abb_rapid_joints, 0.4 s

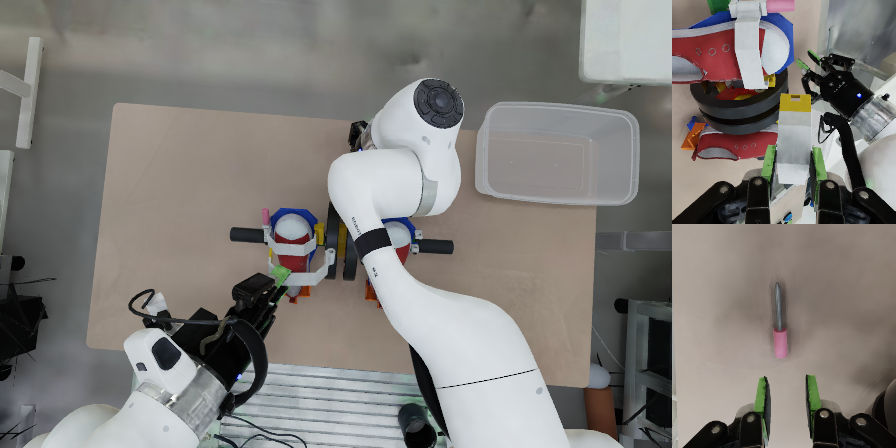R joints 55 37 -36 -83 38 115 80, 622 -18 78, -2 25 -97, -93 -36 -8, 29. L joints -6 -49 -34 -151 -39 151 -90, 379 91 302, 63 -39 -67, 72 -3 69, 26. Camera 448 11 819, 5 0 -100, 8 -100 0
T_ROB_R: MoveAbsJ [54.7,37.4,-36.1,-82.9,38.1,115.5,79.8], vmax, fine, tool0;
T_ROB_R: g_MoveTo 29.3;
T_ROB_L: MoveAbsJ [-6.2,-49.2,-33.7,-150.9,-39.2,151.1,-90.2], vmax, fine, tool0;
T_ROB_L: g_MoveTo 25.9;

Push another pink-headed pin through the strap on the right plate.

T_ROB_R: MoveAbsJ [52.2,41.8,-35.5,-77.2,38.3,111.6,83.4], vmax, fine, tool0;
T_ROB_R: g_MoveTo 29.1;
T_ROB_L: MoveAbsJ [-2.8,-51.4,-37.6,-149.8,-37.2,147.8,-96.5], vmax, fine, tool0;
T_ROB_L: g_MoveTo 0.2;
